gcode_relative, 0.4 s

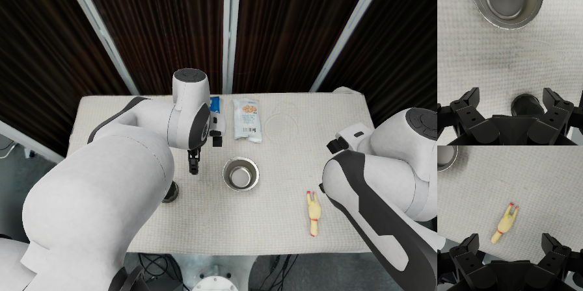R 429 -287 216, -1 0 -100, 52 -86 0, 85. L 483 121 132, -24 1 -97, -96 -11 24, 85. Camera 208 24 882, 41 3 -91, 10 -99 1

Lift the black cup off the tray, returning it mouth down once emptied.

T1 G91 G1 X0.0 Y0.0 Z0.0 A0.0 B0.0 C0.0 S85.0
T2 G91 G1 X-25.7 Y37.9 Z2.2 A0.5 B-4.9 C-0.3 S84.8
